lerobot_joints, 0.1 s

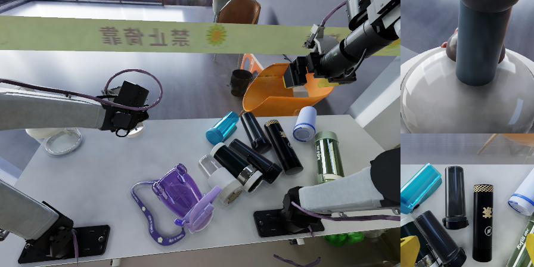R joints -12 77 97 -83 -6 -12, 279 -350 298, 47 1 -88, 3 -100 0, 94. L joints -31 93 51 -10 -40 -47, 381 202 103, 74 30 -59, 45 -89 11, 81. Camera -95 -5 542, 64 -10 -76, -10 -99 5
{"right_j1.pos": -11.7, "right_j2.pos": 77.3, "right_j3.pos": 97.2, "right_j4.pos": -82.5, "right_j5.pos": -6.1, "right_j6.pos": -12.1, "right_grip.pos": 100, "left_j1.pos": -31.4, "left_j2.pos": 92.6, "left_j3.pos": 51.2, "left_j4.pos": -9.8, "left_j5.pos": -40.4, "left_j6.pos": -46.6, "left_grip.pos": 86}

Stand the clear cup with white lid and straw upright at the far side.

{"right_j1.pos": -11.7, "right_j2.pos": 77.3, "right_j3.pos": 97.2, "right_j4.pos": -82.5, "right_j5.pos": -6.1, "right_j6.pos": -12.1, "right_grip.pos": 100, "left_j1.pos": -28.2, "left_j2.pos": 91.3, "left_j3.pos": 47.3, "left_j4.pos": 9.2, "left_j5.pos": -55.6, "left_j6.pos": -37.2, "left_grip.pos": 43}
